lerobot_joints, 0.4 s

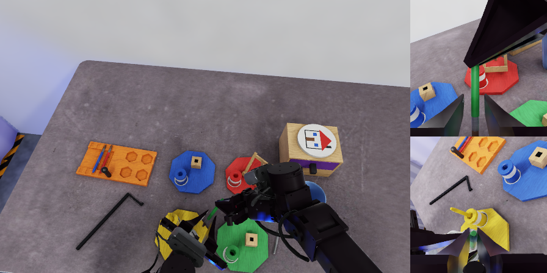R joints 27 96 73 -25 -41 12, 332 -13 172, 14 81 -57, 56 -54 -63, 8. L joints -56 89 37 31 -30 0, 307 10 140, 87 -38 -30, -44 -88 -18, 21. Camera 152 -4 782, 51 7 -86, 12 -99 -1
{"right_j1.pos": 27.0, "right_j2.pos": 96.0, "right_j3.pos": 72.6, "right_j4.pos": -25.2, "right_j5.pos": -40.8, "right_j6.pos": 12.0, "right_grip.pos": 9, "left_j1.pos": -55.9, "left_j2.pos": 89.1, "left_j3.pos": 37.5, "left_j4.pos": 31.1, "left_j5.pos": -30.3, "left_j6.pos": 0.0, "left_grip.pos": 24}

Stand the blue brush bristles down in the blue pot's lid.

{"right_j1.pos": 36.6, "right_j2.pos": 78.8, "right_j3.pos": 60.7, "right_j4.pos": -28.0, "right_j5.pos": -16.8, "right_j6.pos": 3.3, "right_grip.pos": 0, "left_j1.pos": -53.8, "left_j2.pos": 74.0, "left_j3.pos": 33.8, "left_j4.pos": 14.7, "left_j5.pos": -30.4, "left_j6.pos": 0.9, "left_grip.pos": 24}
